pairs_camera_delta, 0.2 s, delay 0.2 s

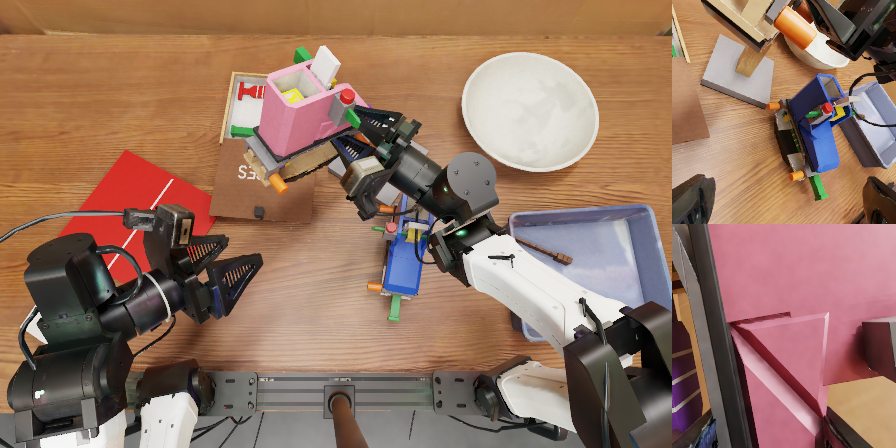R 7 -137 578, -80 -59 4, 38 -56 -73, 45. L -128 36 547, 70 -41 58, 71 28 -65, 66. Camera 816, 1 -30 -95

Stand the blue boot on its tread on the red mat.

R: position x=+67 y=-12 z=+22 rotation rx=-14.5 ry=-9.0 rz=+17.0 grip=-45 | L: position x=+36 y=+26 z=+59 rotation rx=-12.0 ry=+17.0 rz=+1.8 grip=+1
